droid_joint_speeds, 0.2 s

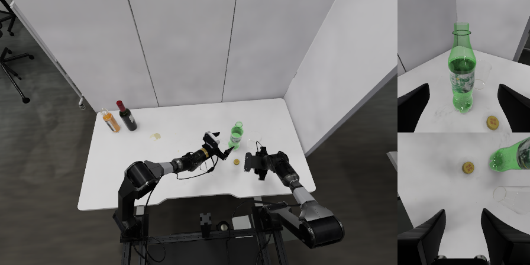R joints 7 63 -34 0 47 -72, 214 -272 148, 33 9 -94, 93 -19 31, 49. L joints -55 115 -63 0 -31 1, 330 -137 174, 56 -78 -28, -81 -59 0, 95. Camera -136 -6 1068, 51 -1 -86, -6 -100 -3

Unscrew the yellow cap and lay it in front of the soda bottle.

[0.00, 0.00, 0.00, 0.00, 0.00, 0.00, 0.50, 0.00, -0.04, 0.00, 0.01, 0.03, -0.01, 0.03]
